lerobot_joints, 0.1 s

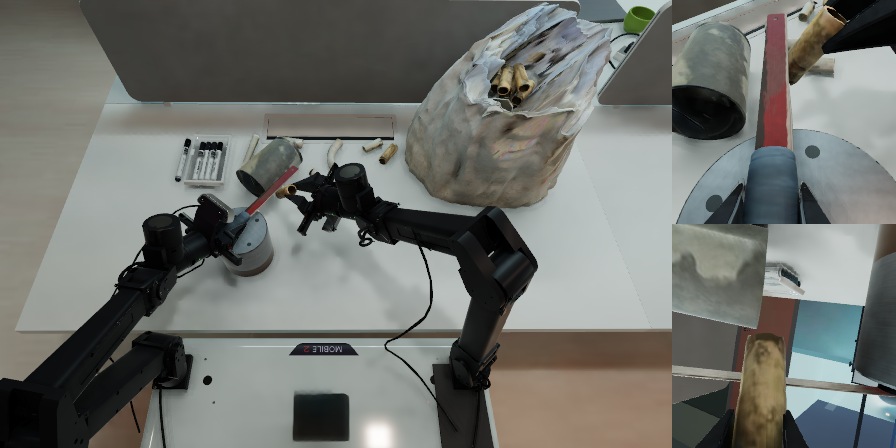R joints 41 101 58 21 -18 162, 355 68 146, 46 81 -37, -89 43 -16, 23. L joints -10 49 21 2 24 16, 281 184 132, 73 -55 -42, -61 -79 -4, 26. Camera -158 -18 879, 51 -1 -86, 0 -100 1
{"right_j1.pos": 41.0, "right_j2.pos": 100.8, "right_j3.pos": 58.4, "right_j4.pos": 20.8, "right_j5.pos": -18.1, "right_j6.pos": 161.8, "right_grip.pos": 26, "left_j1.pos": -9.9, "left_j2.pos": 48.8, "left_j3.pos": 20.7, "left_j4.pos": 2.2, "left_j5.pos": 24.0, "left_j6.pos": 15.5, "left_grip.pos": 29}

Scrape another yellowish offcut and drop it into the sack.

{"right_j1.pos": 40.9, "right_j2.pos": 98.4, "right_j3.pos": 58.1, "right_j4.pos": 19.7, "right_j5.pos": -18.1, "right_j6.pos": 161.6, "right_grip.pos": 0, "left_j1.pos": -10.0, "left_j2.pos": 49.0, "left_j3.pos": 20.1, "left_j4.pos": 0.5, "left_j5.pos": 25.6, "left_j6.pos": 15.4, "left_grip.pos": 0}
